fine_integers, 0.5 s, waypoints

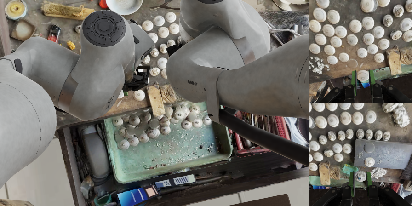R 476 -90 91, 3 -1 -100, 28 -96 2, 25. L 416 89 70, 0 1 -100, -9 -100 -1, 26. Camera 118 30 1101, 24 -2 -97, -8 -100 0
47605,-9034,9124,30958,4456,368,2454,41578,8877,7040,-31305,1343,78,2592

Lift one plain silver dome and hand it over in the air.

46060,-8957,10205,31130,4230,15,13,41819,9276,8653,-31386,1676,27,5
